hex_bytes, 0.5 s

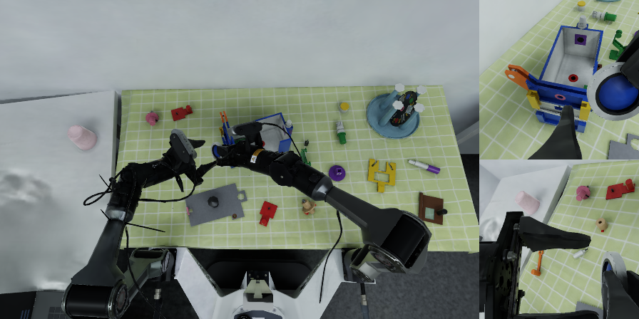R -88 749 293, -72 56 42, 70 56 45, 8. L -134 763 286, 69 55 47, 53 5 -85, 64. Camera 999, -5 94 33, 100 6 0

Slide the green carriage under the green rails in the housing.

7FB7FD800806809801FFF80A7F976D8067FF7F95BC
